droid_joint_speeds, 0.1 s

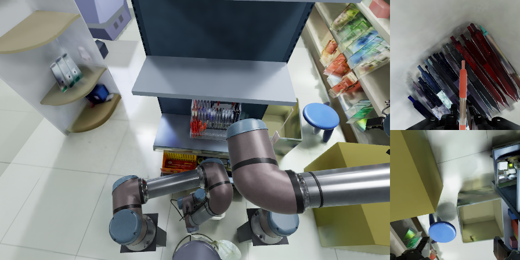R joints 0 -115 102 -89 -65 -63, 243 -661 432, 43 -21 -88, 42 91 -1, 87. L joints 13 8 108 -208 -98 59, 177 -18 -500, -13 -6 -99, 70 -71 -5, 16. Camera -102 23 998, 57 -1 -82, -4 -100 -2

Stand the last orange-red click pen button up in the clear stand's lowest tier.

[0.00, 0.00, 0.00, 0.00, 0.00, 0.00, 0.00, 0.00, 0.02, -0.02, 0.00, 0.00, 0.00, 0.82]
